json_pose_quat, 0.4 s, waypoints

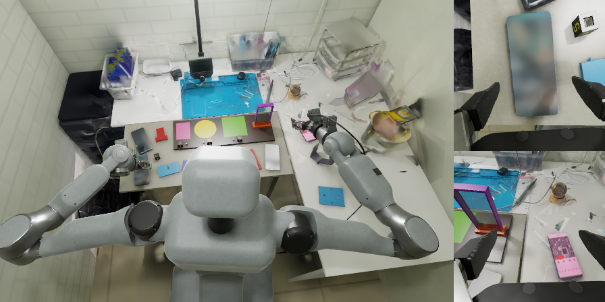R 549 -335 199, 81 20 -56, 26 -97 3, 100. L 319 400 43, 26 6 -96, 24 -97 0, 88. Camera -187 -14 1140, 50 1 -87, 4 -100 1
{"right": {"position": [0.549, -0.335, 0.199], "rotation": [0.049, -0.874, -0.121, -0.467], "gripper": 0.100}, "left": {"position": [0.319, 0.400, 0.043], "rotation": [0.015, -0.983, -0.121, -0.135], "gripper": 0.088}}

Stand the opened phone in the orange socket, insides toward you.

{"left": {"position": [0.326, 0.403, 0.007], "rotation": [0.014, -0.984, -0.123, -0.131]}}
